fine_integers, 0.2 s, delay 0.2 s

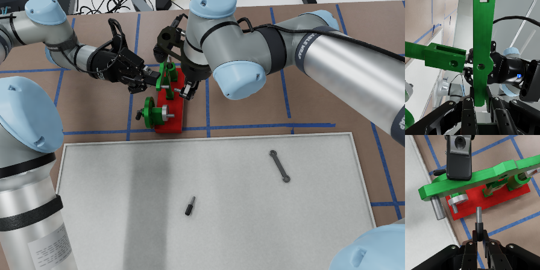R 590 40 142, 5 19 -98, 92 -39 -3, 12. L 602 124 191, -38 -92 10, 25 0 97, 20. Camera 176 -4 792, 41 2 -91, -2 -100 -4
58966,3973,14167,-25099,-16491,-2232,1226,60178,12414,19051,14878,-1186,-5148,1997

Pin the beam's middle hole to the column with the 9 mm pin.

65250,3840,15334,-21824,-20004,-2625,8,60166,12405,19034,14853,-1178,-5153,45
